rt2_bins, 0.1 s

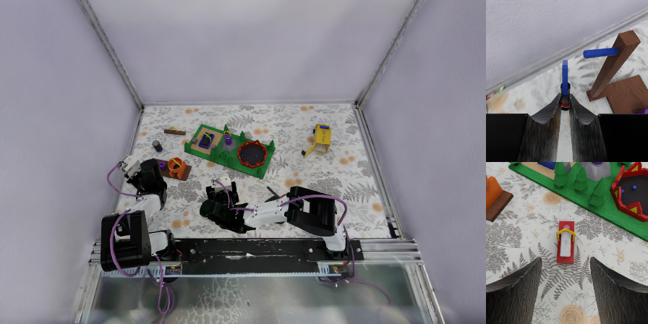R 225 113 90, 93 20 -29, 21 -98 -1, 58. L 266 467 101, 48 82 -31, 86 -51 -2, 8. Camera -170 14 965, 51 2 -86, 0 -100 -2

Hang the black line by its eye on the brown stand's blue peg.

0 127 128 128 128 128 128 91 128 128 127 128 128 129 255
